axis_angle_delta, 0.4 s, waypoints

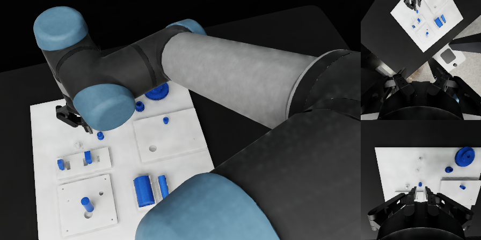R 574 57 72, 0 0 -100, -5 -100 0, 26. L 326 249 324, 1 1 -100, -69 -73 -2, 85. Camera 149 6 757, 48 -16 -86, -30 -95 1

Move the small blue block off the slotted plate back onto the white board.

right position: -4.8 9.6 -0.6; rotation: 0.11 -0.35 -0.93 0.5
left position: 0.0 0.0 0.0; gripper: 8.5
